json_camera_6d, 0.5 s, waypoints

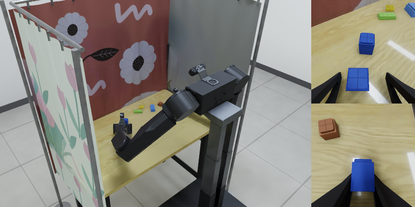R 152 14 2195, -42 35 84, 77 -36 53, 31. L -215 164 1952, 0 -1 100, 100 0 0, 75. Camera 1269, 0 -83 -56
{"right": {"position": [0.152, 0.014, 2.195], "rotation": [-0.487, -0.866, 0.116, 0.767, -0.361, 0.530], "gripper": 0.031}, "left": {"position": [-0.215, 0.164, 1.952], "rotation": [-0.002, -1.000, -0.013, 1.000, -0.002, 0.002], "gripper": 0.075}}

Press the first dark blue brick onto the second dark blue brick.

{"right": {"position": [0.146, -0.008, 2.175], "rotation": [-0.494, -0.865, 0.092, 0.753, -0.372, 0.543], "gripper": 0.000}, "left": {"position": [-0.208, 0.137, 1.920], "rotation": [-0.019, -1.000, -0.019, 0.999, -0.018, -0.043], "gripper": 0.076}}
